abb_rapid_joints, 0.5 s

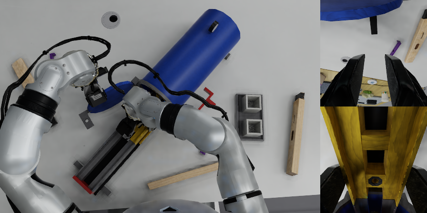R joints -87 -2 98 37 18 17 67, 273 56 44, -3 2 -100, 68 73 -1, 64. L joints -98 55 -97 27 2 -37 -71, 353 176 178, 20 14 -97, -45 89 3, 25. Camera 123 12 839, 23 -1 -97, -4 -100 0
T_ROB_R: MoveAbsJ [-87.1,-2.1,98.1,37.0,17.8,17.3,66.6], vmax, fine, tool0;
T_ROB_R: g_MoveTo 63.9;
T_ROB_L: MoveAbsJ [-98.3,55.4,-97.4,27.4,2.0,-37.2,-71.1], vmax, fine, tool0;
T_ROB_L: g_MoveTo 25.3;

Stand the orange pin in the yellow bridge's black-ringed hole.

T_ROB_R: MoveAbsJ [-86.7,-2.0,98.4,36.6,17.8,17.6,65.7], vmax, fine, tool0;
T_ROB_R: g_MoveTo 75.5;
T_ROB_L: g_MoveTo 26.4;
